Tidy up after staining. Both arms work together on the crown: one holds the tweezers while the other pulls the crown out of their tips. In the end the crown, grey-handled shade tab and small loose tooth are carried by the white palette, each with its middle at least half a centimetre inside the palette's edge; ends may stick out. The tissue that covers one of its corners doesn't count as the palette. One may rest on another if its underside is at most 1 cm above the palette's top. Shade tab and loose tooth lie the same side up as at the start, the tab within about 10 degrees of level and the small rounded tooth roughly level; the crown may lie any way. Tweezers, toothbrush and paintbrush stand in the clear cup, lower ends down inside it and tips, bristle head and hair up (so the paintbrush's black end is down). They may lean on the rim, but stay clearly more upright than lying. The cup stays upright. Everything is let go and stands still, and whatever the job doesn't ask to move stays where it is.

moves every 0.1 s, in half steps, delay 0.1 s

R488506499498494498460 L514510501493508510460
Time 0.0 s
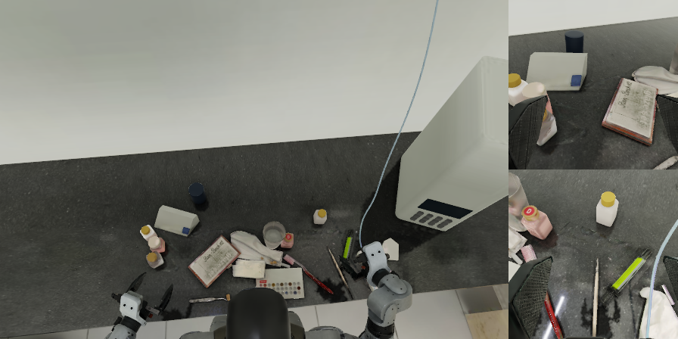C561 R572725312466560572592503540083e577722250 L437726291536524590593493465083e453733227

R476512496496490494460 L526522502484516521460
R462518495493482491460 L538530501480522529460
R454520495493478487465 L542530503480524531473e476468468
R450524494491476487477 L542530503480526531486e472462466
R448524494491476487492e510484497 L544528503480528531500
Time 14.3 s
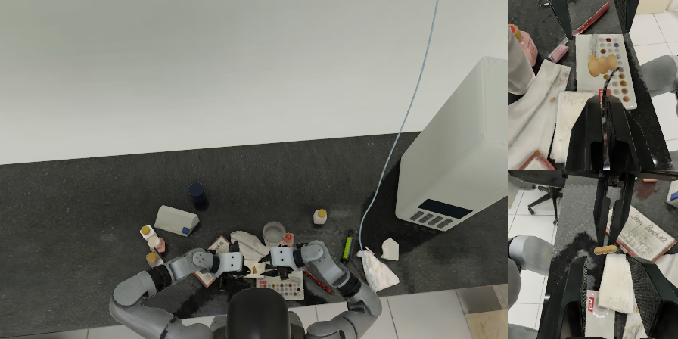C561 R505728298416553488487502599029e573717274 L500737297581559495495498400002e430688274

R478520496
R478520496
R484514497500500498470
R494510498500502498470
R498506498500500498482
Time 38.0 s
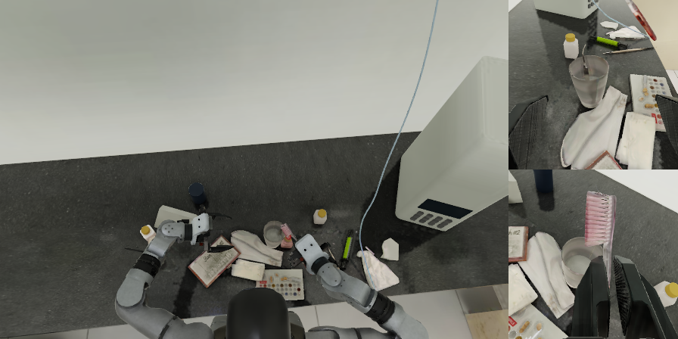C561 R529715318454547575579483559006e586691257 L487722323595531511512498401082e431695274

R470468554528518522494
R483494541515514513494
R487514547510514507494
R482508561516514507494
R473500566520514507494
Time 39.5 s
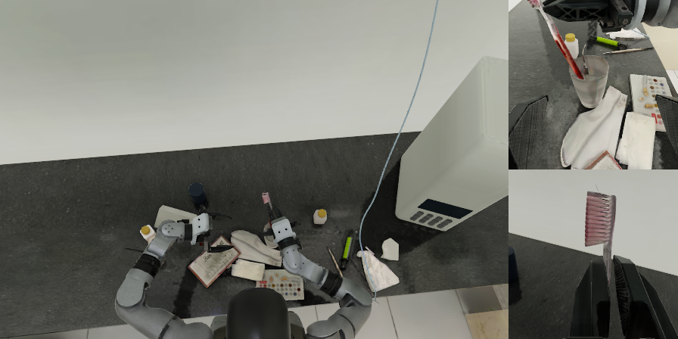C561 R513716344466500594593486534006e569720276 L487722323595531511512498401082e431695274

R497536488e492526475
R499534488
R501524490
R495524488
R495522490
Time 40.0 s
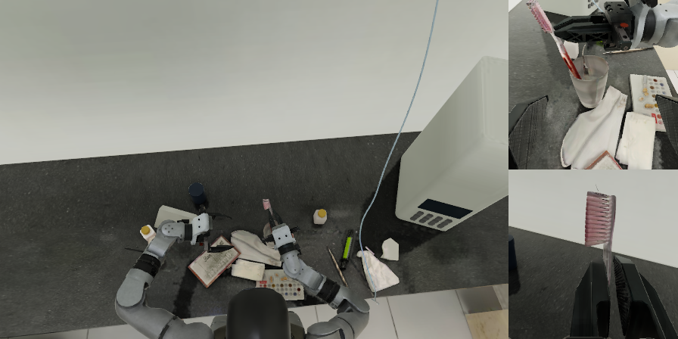C561 R514724342466498594593486534006e568724271 L487722323595531511512498401082e431695274

R495512492
R495512492
R495512490
R495516490
R495516490
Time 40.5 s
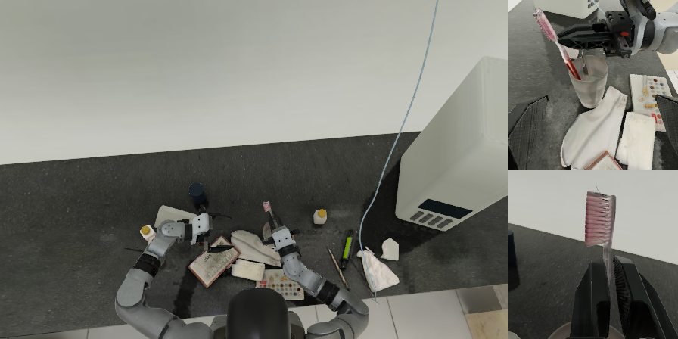C561 R514727341466498594593485534006e567725270 L487722323595531511512498401082e431695274

R495514490
R495510492500498500534
R493506491500498500535
R493504491500498500524
R493504491500498500506
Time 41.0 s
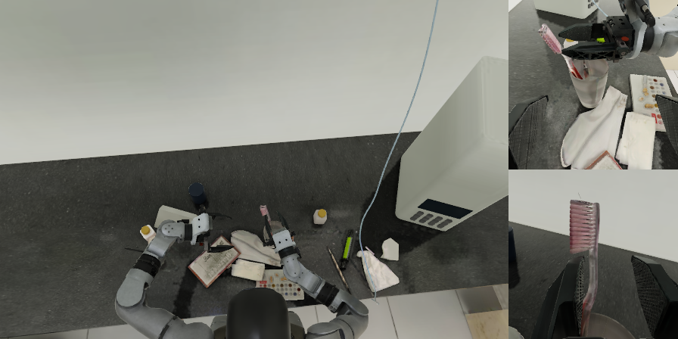C561 R514729341466498594593486533034e567726269 L487722323595531511512498401082e431695274

R493504491
R493502491
R494500494
R494498496
hold
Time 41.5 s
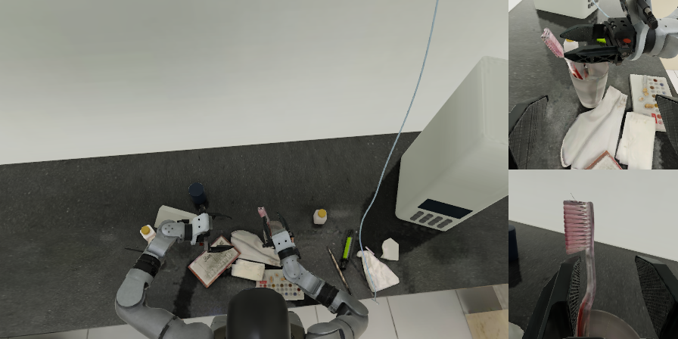C561 R514729340465498594593485534040e567726269 L487722323595531511512498401082e431695274

hold
hold
hold
R507496480494500498500
R515490459490500497500
R528486440482502495500
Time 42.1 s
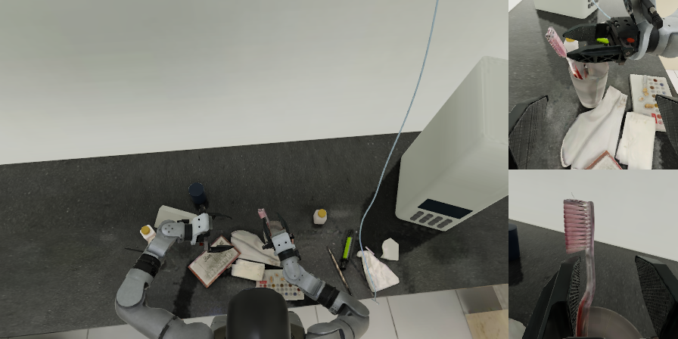C561 R514729338465499594593485534040e569725268 L487722323595531511512498401082e431695274

R537484434478504494500
R525486454482502495500
R535496464478502494479
R556508470471504492479
R552512474475504492489
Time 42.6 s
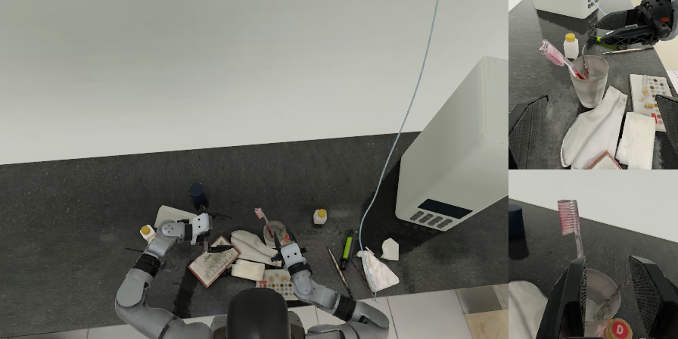C561 R522727327468516593593484535025e578717262 L487722323595531511512498401082e431695274

R552510478474504494500
R562514480470504494500
R553510486474504494500
R551506488476504496500
R561512484472506494500e509408481
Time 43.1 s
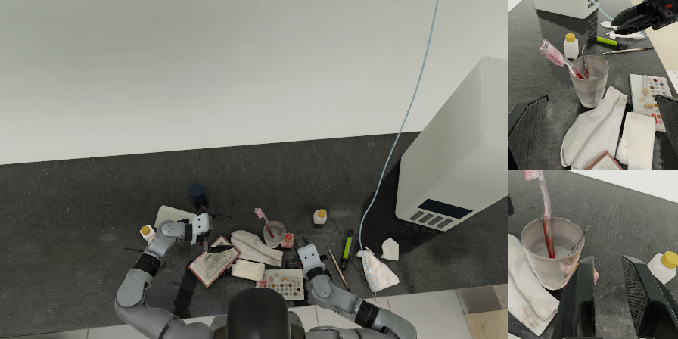C561 R535731321473536589592484535019e586702256 L487722323595531511512498401082e431695274

R555510488476506494500e503418484
R552506498478506496500
R562512500475506492500
R548506505484506495500
R547500517486506493500
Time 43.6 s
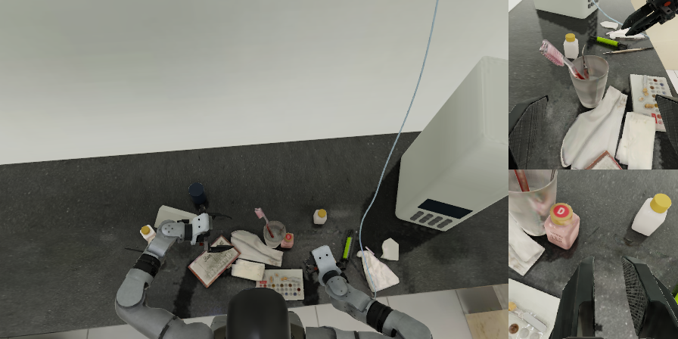C561 R548738315478561577593488536019e586683254 L487722323595531511512498401082e431695274

R553520512477504486500
R568552505463508483500
R566560505461510485500
R550544506473510490500
R546538507480514495500
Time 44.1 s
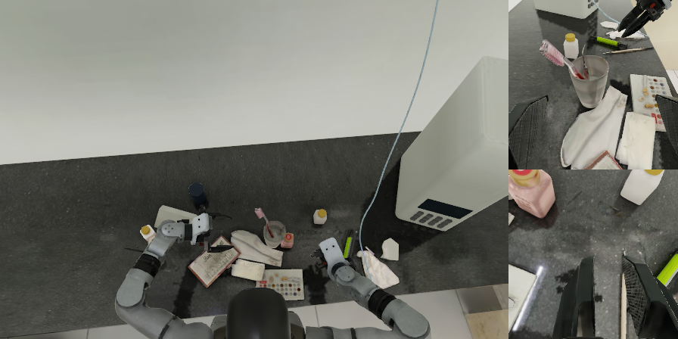C561 R556744315484576563591486539019e584678258 L487722323595531511512498401082e431695274

R539538509482512495500
R537534515482510493500
R530518524490510495500e490508525
R528512522494508496500e499514512
R525510520494506496500
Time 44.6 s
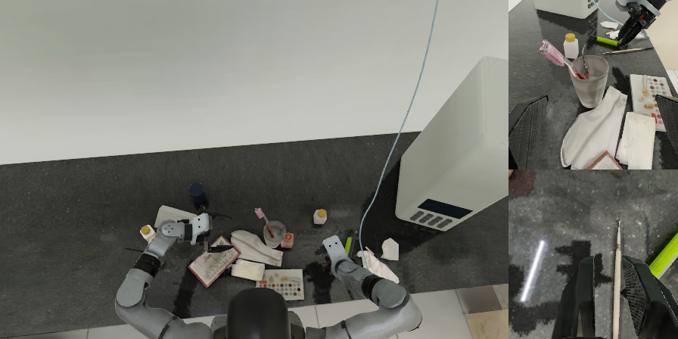C561 R562754314491587549592488537019e577674269 L487722323595531511512498401082e431695274

R520506522496504496500
R521508516496506496500
R521506514496506496500
R519504515498504496500
R519504515498504496500
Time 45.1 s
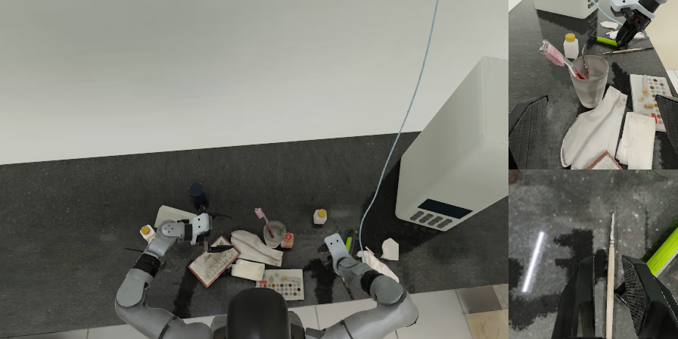C561 R565758315493590543592489537019e577676271 L487722323595531511512498401082e431695274

R519504515498504496500
R515500515
R513494517
R511494513
R513496511
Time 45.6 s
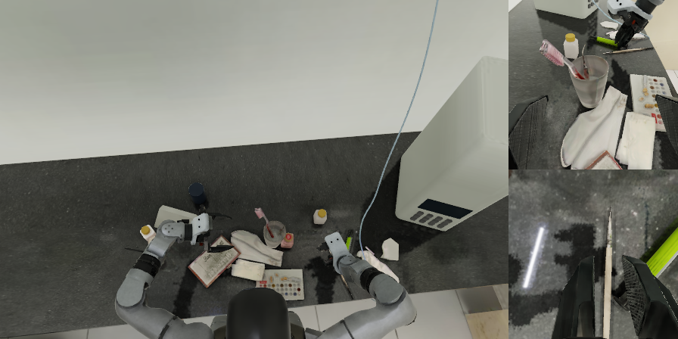C561 R566759315494591541592489537019e577678272 L487722323595531511512498401082e431695274

R513496511
R513496509
R510496507
R506498504
R504498504
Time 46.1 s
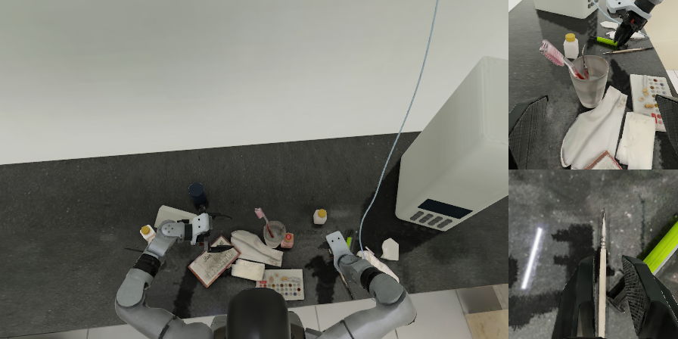C561 R567759316495591542593488536019e577678272 L487722323595531511512498401082e431695274

hold
hold
hold
R498512498
R498526496500502500500
R498528500
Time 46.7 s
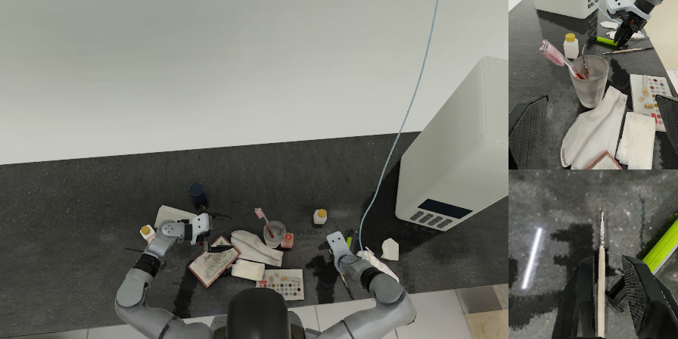C561 R568759316496591541593488535019e577679272 L487722323595531511512498401082e431695274

R495516514
R495508518506498500500
R495508516
R495504514
R495500512
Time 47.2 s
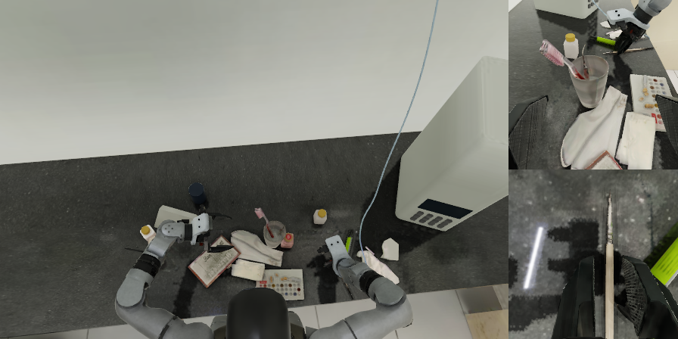C561 R568766315496591540594489534019e579685271 L487722323595531511512498401082e431695274

R496502504500498498481
R498502500500498498481
R502500500500498498494
hold
hold
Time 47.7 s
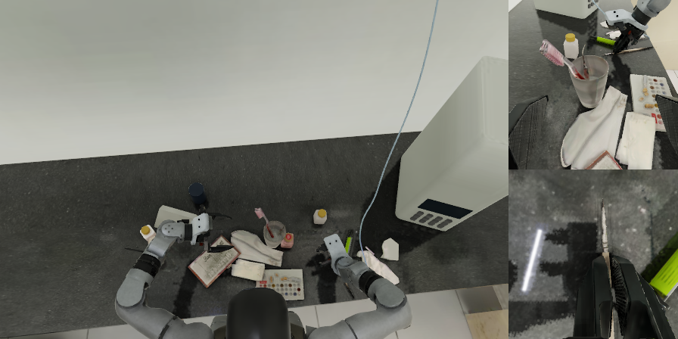C561 R567766316496591542593489535004e580687271 L487722323595531511512498401082e431695274

hold
R502486498
R502474498
R498462500
R492462501
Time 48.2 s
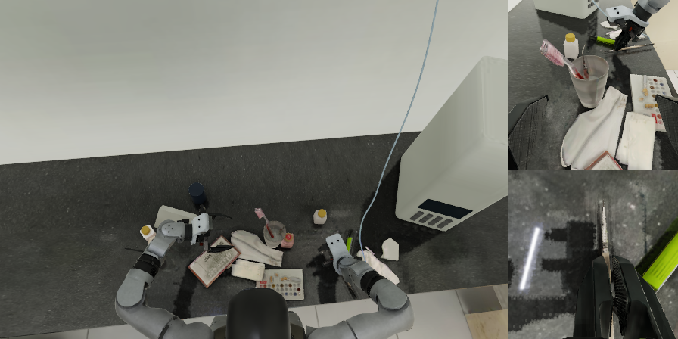C561 R568763316497591542593487534004e580686270 L487722323595531511512498401082e431695274

R494474500
R492488499
R494496502
R494496504
R494494506
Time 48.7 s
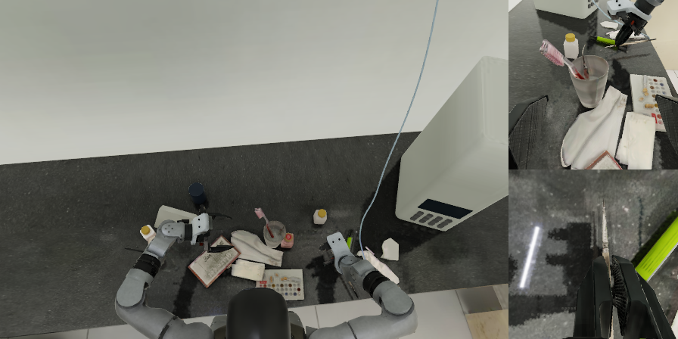C561 R568760316497591541593487535004e581684268 L487722323595531511512498401082e431695274

R494494506
R496496504
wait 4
R494476504505504512497
R490452505510506525497
R484432505515506535497
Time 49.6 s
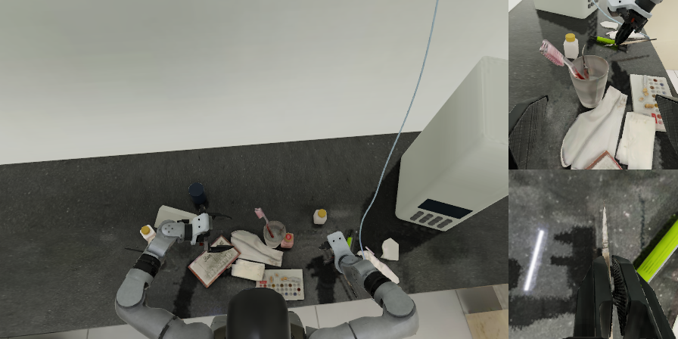C561 R568757316494590543594491533004e581682266 L487722323595531511512498401082e431695274

R476428504515504541497
R473424506517504543497
R473422506517506543497
R475422506517506543497
R475422506515506543497
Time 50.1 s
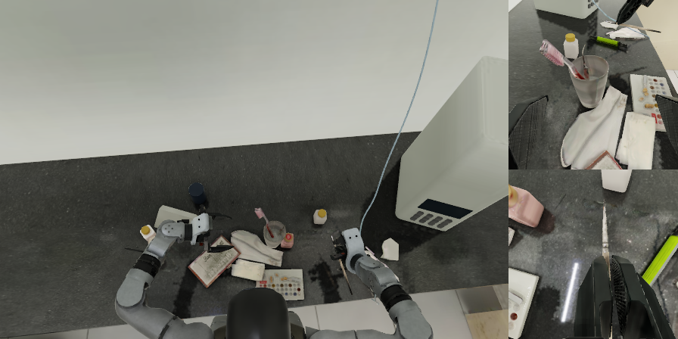C561 R565742317474580555595513528004e584677256 L487722323595531511512498401082e431695274

R473422508517504541497
R473420508517506541497
R463424513521504540497
R458452503515502539497
R446502496504500526497
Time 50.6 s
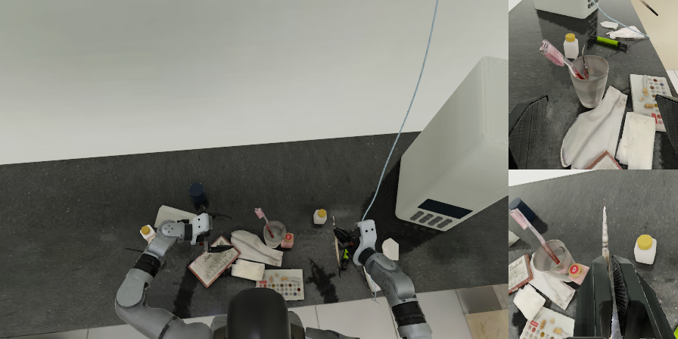C561 R558713324452546575587537533004e586683246 L487722323595531511512498401082e431695274

R427504507511496517497
R420498520522494504497
R424496529526494498497
R440496526525496494497
R440498526525496494497
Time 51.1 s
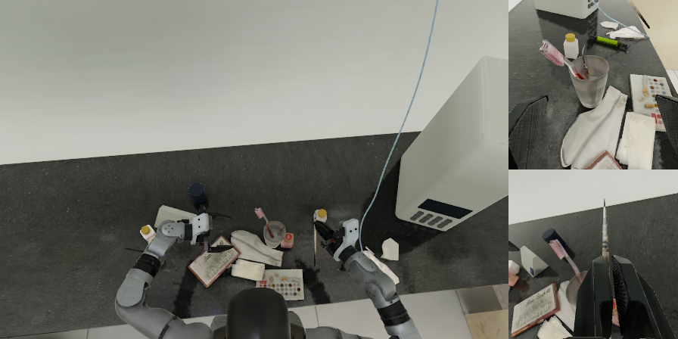C561 R544710328446528579581542541004e587697249 L487722323595531511512498401082e431695274

R436498527529498492497
R442500526525498494497e487550547
R442506524525498492497e478560549
R438504528527498490497
R444502526525498488497
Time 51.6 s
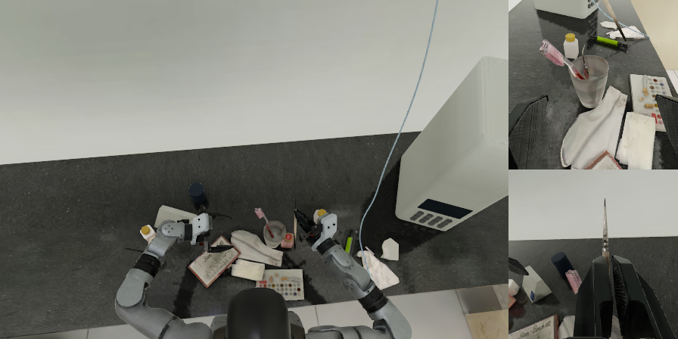C561 R528705335443508582579531552004e583707261 L487722323595531511512498401082e431695274

R450502526525500488497
R456500525525500488497
R458494525525500490497
R466498520521500491497
R473498516517500491497
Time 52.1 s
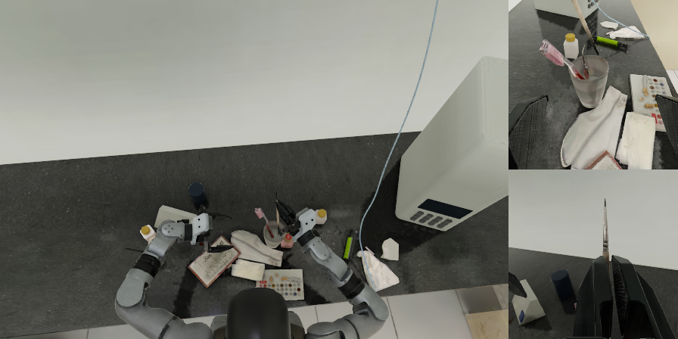C561 R517704340442495581579519558004e576715271 L487722323595531511512498401082e431695274

R479496513515500493497
R483494509515500493497
R485494507512500495497
R488494505510500495497
R488494505508500497497
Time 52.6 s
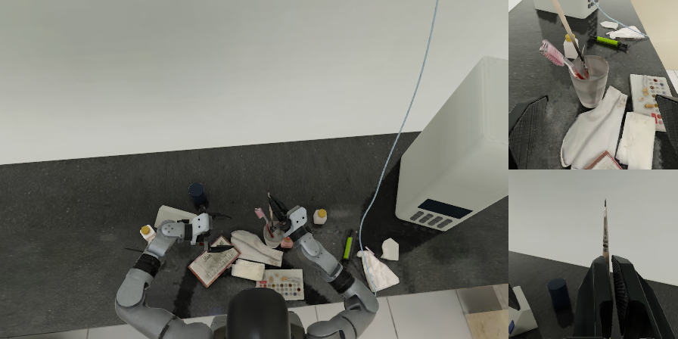C561 R512703344441489580579512560004e571718275 L487722323595531511512498401082e431695274

R490494505508500497497
R490492503510500497497
R492492503510500495497
R494492502508500495497
R498494500504500496497
